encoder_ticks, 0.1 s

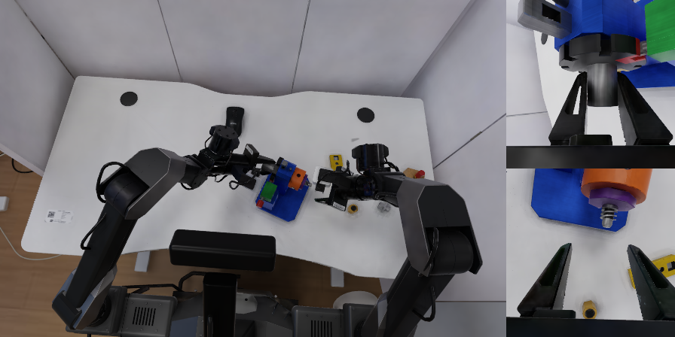R joints 8 110 -55 11 26 -69, 339 -205 101, 20 51 -84, 97 -19 12, 55. L joints -35 136 -75 -29 -33 82, 395 -59 93, 22 -85 -49, -65 25 -72, 26. Camera 40 -35 947, 37 2 -93, 9 -100 1
2141,3299,1417,2170,2348,1265,55,1649,3601,1195,1718,1675,2977,26

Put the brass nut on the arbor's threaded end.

2161,3301,1383,2238,2260,1204,56,1649,3601,1195,1718,1675,2977,14
